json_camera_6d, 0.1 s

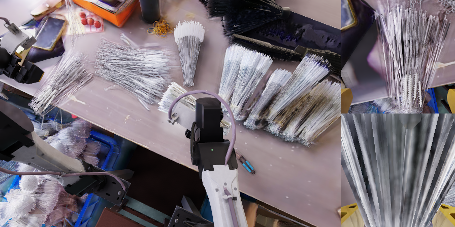R 96 7 678, 5 -34 94, 42 -85 -33, 60. L -444 -151 684, 21 0 98, 81 55 -18, 93. Camera 784, 1 -23 -97
{"right": {"position": [0.096, 0.007, 0.678], "rotation": [-0.906, -0.410, -0.104, 0.421, -0.846, -0.329], "gripper": 0.060}, "left": {"position": [-0.444, -0.151, 0.684], "rotation": [0.539, -0.834, -0.119, 0.814, 0.552, -0.178], "gripper": 0.093}}

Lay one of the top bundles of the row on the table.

{"right": {"position": [0.078, 0.009, 0.682], "rotation": [-0.930, -0.336, -0.147, 0.367, -0.844, -0.392], "gripper": 0.020}, "left": {"position": [-0.443, -0.157, 0.666], "rotation": [0.554, -0.821, -0.141, 0.810, 0.570, -0.140], "gripper": 0.094}}
